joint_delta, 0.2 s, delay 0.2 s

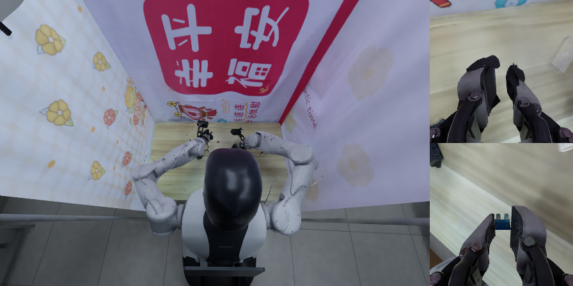R joints 14 -60 -46 -81 52 -3 30, 450 -82 84, 7 56 -83, 31 -80 -52, 16. L joints 32 -54 -16 -94 11 36 -20, 548 78 139, 71 -32 -63, -25 -95 20, 8. Camera -7 28 1303, 38 1 -92, 1 -100 -1

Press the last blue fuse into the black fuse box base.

R388487638603699583480493 L497498497510497485499499
